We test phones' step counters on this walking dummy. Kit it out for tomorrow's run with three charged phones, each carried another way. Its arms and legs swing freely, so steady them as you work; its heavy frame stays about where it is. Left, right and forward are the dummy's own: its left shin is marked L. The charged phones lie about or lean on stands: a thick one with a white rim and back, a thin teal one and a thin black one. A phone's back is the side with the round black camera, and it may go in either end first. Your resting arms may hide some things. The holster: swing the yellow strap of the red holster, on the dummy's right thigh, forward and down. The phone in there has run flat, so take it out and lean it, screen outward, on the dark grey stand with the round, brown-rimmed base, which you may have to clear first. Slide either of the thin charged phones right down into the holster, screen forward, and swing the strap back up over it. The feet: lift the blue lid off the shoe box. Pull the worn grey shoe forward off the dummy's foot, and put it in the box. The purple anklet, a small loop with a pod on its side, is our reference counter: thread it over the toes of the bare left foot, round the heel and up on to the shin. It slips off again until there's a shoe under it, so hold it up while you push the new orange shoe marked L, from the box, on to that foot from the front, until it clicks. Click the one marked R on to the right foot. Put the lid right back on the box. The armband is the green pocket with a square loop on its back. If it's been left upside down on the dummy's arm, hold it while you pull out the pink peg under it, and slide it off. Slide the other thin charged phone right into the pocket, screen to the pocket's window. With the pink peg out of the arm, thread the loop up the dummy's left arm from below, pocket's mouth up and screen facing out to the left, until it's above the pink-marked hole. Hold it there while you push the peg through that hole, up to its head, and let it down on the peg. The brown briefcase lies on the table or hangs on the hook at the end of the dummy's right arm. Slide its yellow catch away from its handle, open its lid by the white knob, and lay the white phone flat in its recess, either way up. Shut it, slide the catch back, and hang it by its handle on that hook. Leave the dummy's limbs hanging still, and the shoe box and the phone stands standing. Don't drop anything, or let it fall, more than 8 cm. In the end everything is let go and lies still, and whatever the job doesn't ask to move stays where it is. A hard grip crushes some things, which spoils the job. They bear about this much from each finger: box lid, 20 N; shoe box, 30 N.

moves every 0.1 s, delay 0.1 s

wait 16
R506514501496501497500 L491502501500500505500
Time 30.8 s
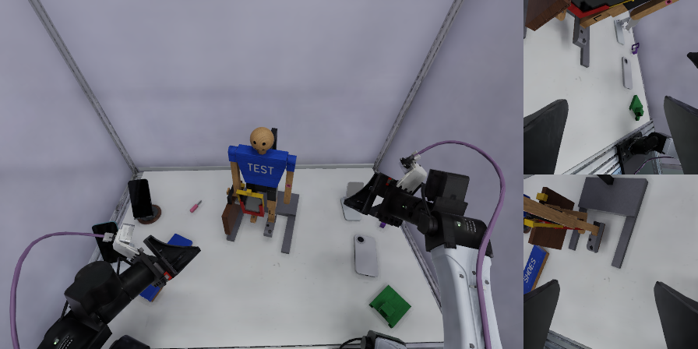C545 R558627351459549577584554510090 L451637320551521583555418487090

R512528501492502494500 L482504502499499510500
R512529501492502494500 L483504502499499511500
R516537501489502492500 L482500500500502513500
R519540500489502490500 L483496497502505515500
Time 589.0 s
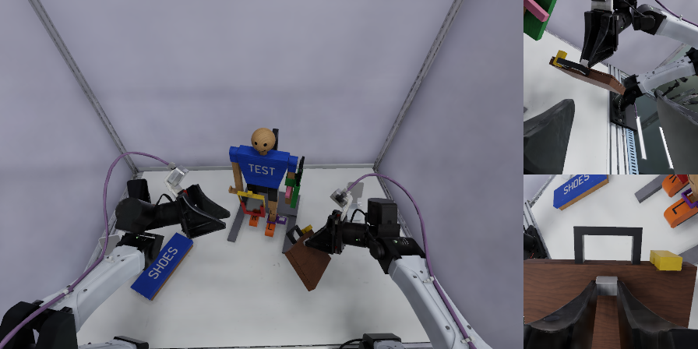C545 R524650337411530534545553572020 L474621335598485513502440420077

R459443492508493525490 L506486493501504495500
R461444491508494525490 L503487495502502497500
R462443491509495524490 L502490497
R467443494509497523490 L503493499
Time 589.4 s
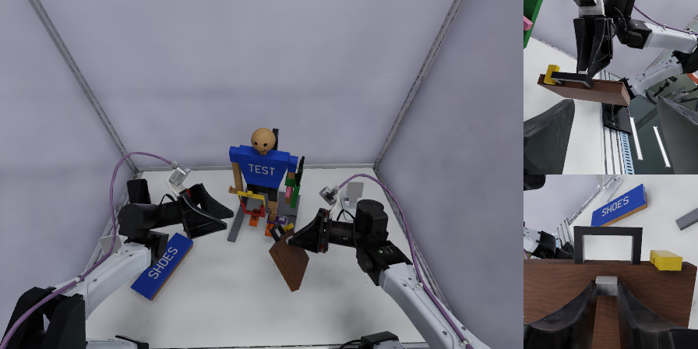C545 R511642333405513527529561574020 L475619333598481509496441419077

R471446496509499521490 L503494500
R477452500508501520490 L503495500
R482460502507502517490 L502495501
R486464503506503516490 L501496502
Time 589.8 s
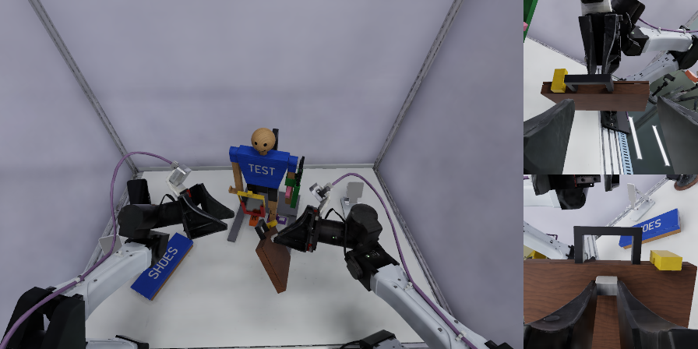C545 R501633330402499520515562577020 L476618332598480508494442419077

R490466503506503514490 L500498502
R492468502506504513490 L500500502
R494470502506504512490 L500501502
R494471502506504512490 L500501502
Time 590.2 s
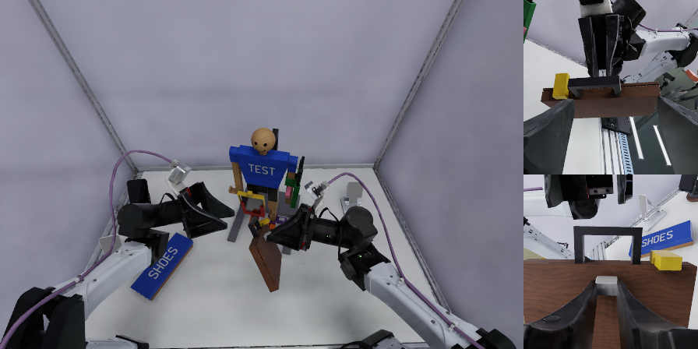C545 R497630329402493519510563577020 L476617332598480507494442419077

R494472503505504512490
R494472503505504512490
R497474504505505511490
R500474504505505510490
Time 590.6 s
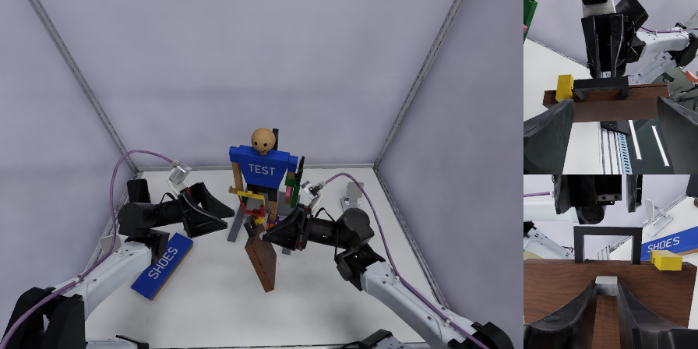C545 R494628329402490517507563577020 L476617333598480508494441419077

R502475504505505509490
R503476504505505509490
R503477504505505509490
R503477504506505509490
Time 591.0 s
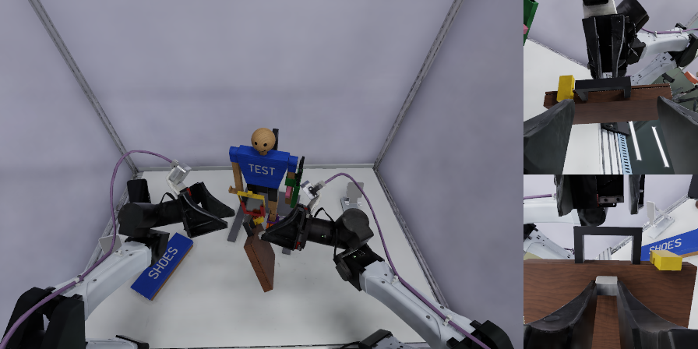C545 R494627329402489518507564577020 L476617333598480508495441419077

R502478503506504508490
R502482502506503506490
R502485500505502505490
R501489499505501503490
